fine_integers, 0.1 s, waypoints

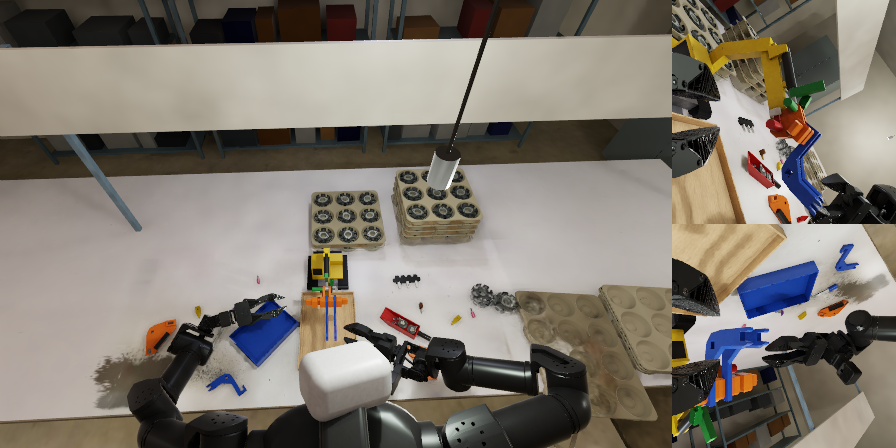R 349 -37 212, 49 84 -23, 42 0 91, 44. L 479 180 192, 28 -96 -7, -85 -21 -48, 25. Camera -57 16 1258, 64 -3 -77, -5 -100 0
34898,-3731,21185,10401,21535,18950,4364,47851,18041,19215,12428,-15488,17047,2496

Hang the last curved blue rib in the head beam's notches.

34880,-3712,21344,10424,21536,18919,4410,47860,18063,19210,12443,-15498,17093,2425
